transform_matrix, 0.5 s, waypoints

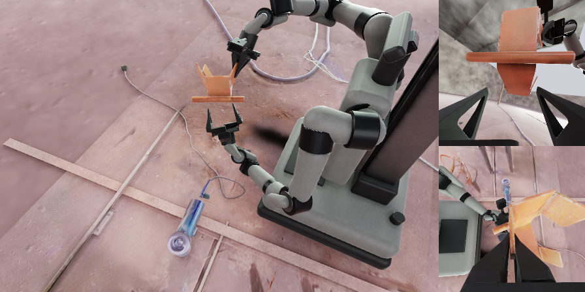R 403 21 516, 10 58 -81, 99 -1 11, 5. L 441 46 360, 46 -46 76, -84 -49 21, 89. Camera 100 756 1145, 27 -55 -79, -90 -44 0
right matrix: -0.059 0.994 0.097 0.403 0.817 -0.008 0.577 0.021 0.574 0.113 -0.811 0.516; gripper: 0.005
left matrix: -0.278 -0.844 0.459 0.441 0.735 -0.494 -0.463 0.046 0.618 0.209 0.758 0.360; gripper: 0.089

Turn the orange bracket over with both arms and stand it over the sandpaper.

right matrix: -0.059 0.994 0.092 0.403 0.818 -0.004 0.575 0.020 0.572 0.109 -0.813 0.516; gripper: 0.000
left matrix: -0.274 -0.847 0.455 0.458 0.732 -0.491 -0.473 0.032 0.624 0.204 0.755 0.405
